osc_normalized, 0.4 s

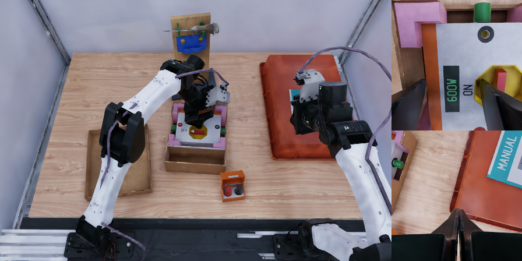R 307 -256 223, 74 20 -64, 26 -96 0, 0. L 415 8 67, -5 -52 -85, -100 7 1, 69. Camera -164 10 947, 51 2 -86, 1 -100 -1

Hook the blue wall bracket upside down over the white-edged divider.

[0.000, 0.000, 0.000, 0.000, 0.000, 0.000, 1.00, 0.049, 0.033, 0.282, -0.121, -0.366, 0.019, -0.58]
